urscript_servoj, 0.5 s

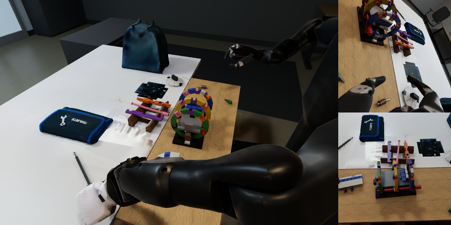R joints -8 -75 46 -32 6 4 -50, 363 -262 184, 59 67 -45, 71 -16 69, 35, tips 9 89 177, 9 144 190, -6 89 119, -24 94 123, -44 99 121. L joints -72 56 -98 36 -74 26 9, 593 404 56, 25 -57 -78, 70 66 -26, 28, tips -13 101 176, -12 152 179, 3 103 116, 23 104 115, 41 111 118. Camera 312 608 570, 28 -72 -63, -93 -36 0
servoj([-0.1439, -1.3003, 0.7970, -0.5556, 0.1015, 0.0715, -0.8680]) # right
rq_move(147) # right
set_thumb([0.009, 0.089, 0.177]) # right
set_index([0.009, 0.144, 0.190]) # right
set_middle([-0.006, 0.089, 0.119]) # right
set_ring([-0.024, 0.094, 0.123]) # right
set_little([-0.044, 0.099, 0.121]) # right
servoj([-1.2647, 0.9810, -1.7152, 0.6319, -1.2851, 0.4466, 0.1525]) # left
rq_move(175) # left
set_thumb([-0.013, 0.101, 0.176]) # left
set_index([-0.012, 0.152, 0.179]) # left
set_middle([0.003, 0.103, 0.116]) # left
set_ring([0.023, 0.104, 0.115]) # left
set_little([0.041, 0.111, 0.118]) # left

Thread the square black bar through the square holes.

servoj([-0.1405, -1.2992, 0.7936, -0.5556, 0.1015, 0.0719, -0.8657]) # right
rq_move(130) # right
servoj([-1.3870, 0.7743, -2.0791, 0.6592, -1.7076, 0.4500, 0.6771]) # left
rq_move(161) # left
set_thumb([-0.013, 0.102, 0.176]) # left
